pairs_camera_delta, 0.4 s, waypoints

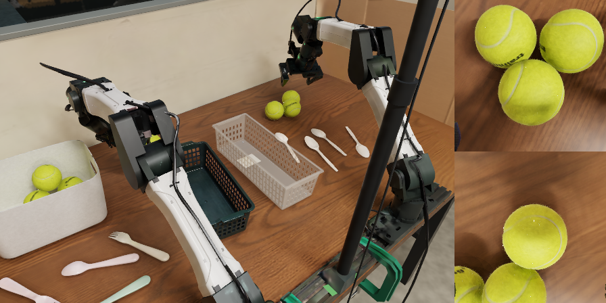R 241 -242 1227, -12 49 86, 98 -9 19, 92. L -250 -20 940, 27 31 91, 88 31 -37, 91. Camera 655, 1 -80 -60

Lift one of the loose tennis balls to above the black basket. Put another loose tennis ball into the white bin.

R: position x=-7 y=+49 z=+68 rotation rx=-0.1 ry=+0.0 rz=+0.1 | L: position x=+15 y=+36 z=+71 rotation rx=+0.1 ry=-0.2 rz=+0.2 grip=+1
